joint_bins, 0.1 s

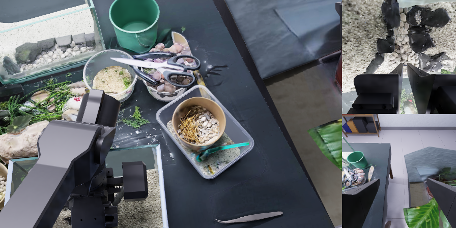R joints 1 70 73 -43 1 1, 355 -307 280, 77 0 -64, -1 -100 0, 86. L joints -29 107 71 -56 -7 165, 293 172 32, 4 13 -99, 24 96 13, 6. Camera 90 96 718, 40 -15 -91, -35 -94 0

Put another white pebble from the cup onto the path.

128 128 128 128 128 128 255 128 128 128 128 128 128 58
